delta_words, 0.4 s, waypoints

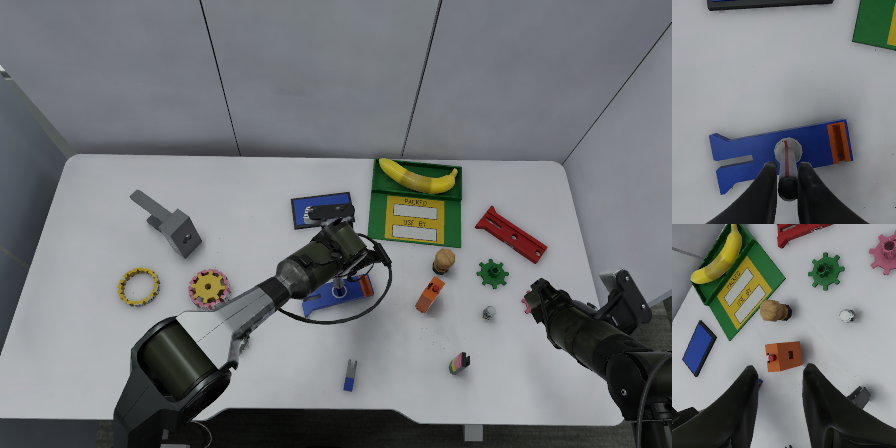R 311 676 220, -9 78 62, 61 54 -59, 24. L 20 817 340, 1 96 27, 100 -3 8, 12. Camera 952, 2 89 46, 100 -2 0

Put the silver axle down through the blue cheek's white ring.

R right 18 down 10 near 8 tipnear 1 ccw 2 tipright 7 open 1 L right 2 down 15 near 1 tipleft 1 close 12
